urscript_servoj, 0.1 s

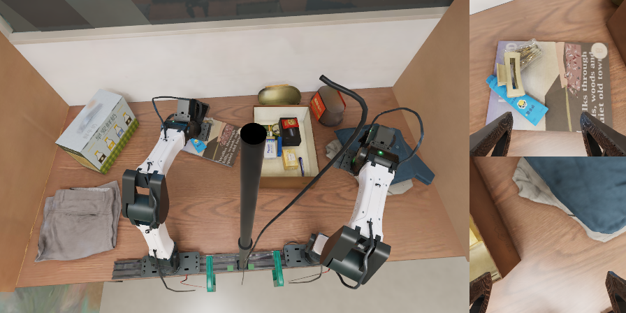R joints -29 73 67 -60 0 0, 249 -391 217, 35 -20 -91, -50 -87 0, 92. L joints -14 107 85 -32 5 7, 470 125 171, 54 -22 -81, -38 -92 -1, 59. Camera -104 18 1007, 47 -2 -88, -6 -100 -2
servoj([-0.5040, 1.2717, 1.1672, -1.0534, -0.0080, 0.0000]) # right
rq_move(4) # right
servoj([-0.2365, 1.8644, 1.4789, -0.5660, 0.0935, 0.1303]) # left
rq_move(96) # left

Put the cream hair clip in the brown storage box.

rq_move(3) # right
servoj([-0.1941, 1.9475, 1.5086, -0.5754, 0.0498, 0.0736]) # left
